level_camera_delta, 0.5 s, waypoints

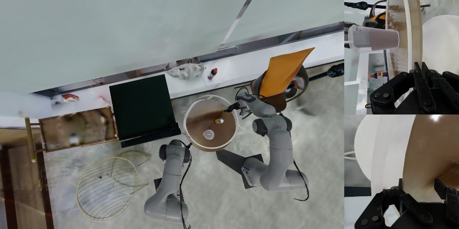R 577 1556 203, -54 82 -19, -64 -55 -54, 64. L 199 1560 -156, 73 27 63, -19 96 -20, 9. Camera 2034, 0 100 10, 100 0 0

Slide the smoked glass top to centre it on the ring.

R499506501500500501499 L500500500500500500491
